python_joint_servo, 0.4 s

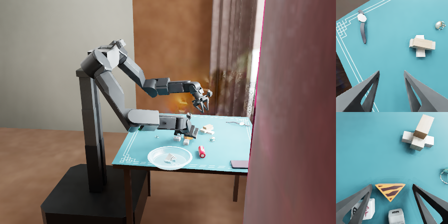R joints -41 21 47 -58 -30 50 35, 504 -79 22, 19 61 -77, 96 -29 1, 91. L joints 41 -17 -22 62 30 -21 -68, 602 182 100, 43 -26 -87, -53 -85 0, 55. Camera 548 -1832 816, -9 94 -34, 100 10 0
right.servo_j([-0.707, 0.368, 0.813, -1.012, -0.516, 0.865, 0.608])
right.gripper.move(0.091)
left.servo_j([0.711, -0.297, -0.377, 1.085, 0.516, -0.373, -1.184])
left.gripper.move(0.055)

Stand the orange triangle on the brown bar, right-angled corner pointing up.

right.servo_j([-0.706, 0.360, 0.813, -1.012, -0.516, 0.865, 0.608])
right.gripper.move(0.092)
left.gripper.move(0.056)
